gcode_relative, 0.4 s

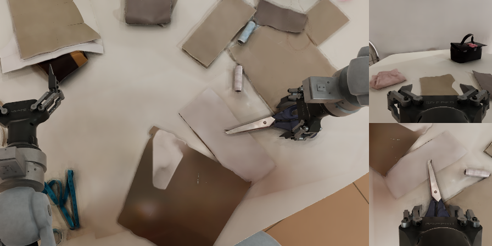R 327 -248 12, 9 37 -93, 97 -23 0, 59. L 547 211 145, 95 -16 -26, -16 -99 2, 102. Camera 144 20 1114, 21 -7 -97, -30 -95 0

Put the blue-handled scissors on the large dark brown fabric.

T1 G91 G1 X0.9 Y1.5 Z3.0 A0.1 B-0.1 C0.0 S20.0
